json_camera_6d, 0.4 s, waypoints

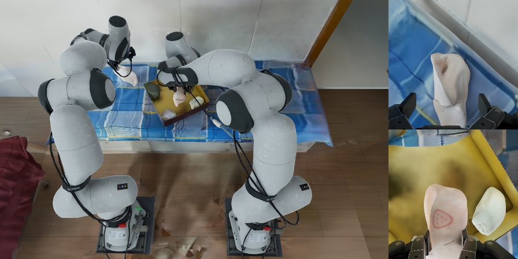R -70 -187 1199, 2 50 87, 99 12 -9, 43. L -396 -362 1299, -22 25 94, 75 -57 33, 89. Camera 1238, -1 -48 -88
{"right": {"position": [-0.070, -0.187, 1.199], "rotation": [0.153, -0.860, 0.487, 0.988, 0.122, -0.095], "gripper": 0.043}, "left": {"position": [-0.396, -0.362, 1.299], "rotation": [-0.624, -0.779, 0.065, 0.750, -0.573, 0.330], "gripper": 0.089}}

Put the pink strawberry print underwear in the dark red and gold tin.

{"right": {"position": [-0.072, -0.163, 1.245], "rotation": [0.132, -0.871, 0.473, 0.991, 0.111, -0.073], "gripper": 0.002}, "left": {"position": [-0.392, -0.330, 1.350], "rotation": [-0.594, -0.792, 0.140, 0.790, -0.540, 0.292], "gripper": 0.089}}
